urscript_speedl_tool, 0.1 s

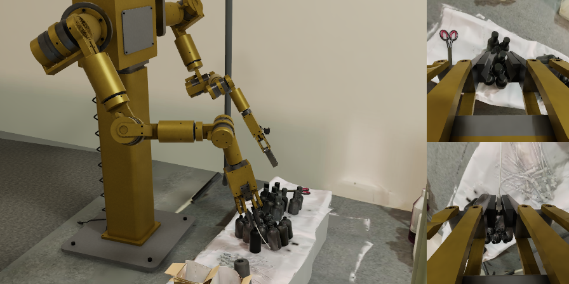R 137 824 1474, 29 95 11, -92 30 -23, 10. L 247 773 1873, 49 83 -27, -13 -23 -96, 26. Camera 966, 0 34 94, 100 0 0

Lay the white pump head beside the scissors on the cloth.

speedl(in_tool([-0.222, -0.166, -0.145, 0.60, -0.52, -0.74]), a=5) # right
rq_move(255) # right
speedl(in_tool([-0.017, 0.272, -0.032, -0.57, -0.19, 0.02]), a=5) # left
rq_move(178) # left
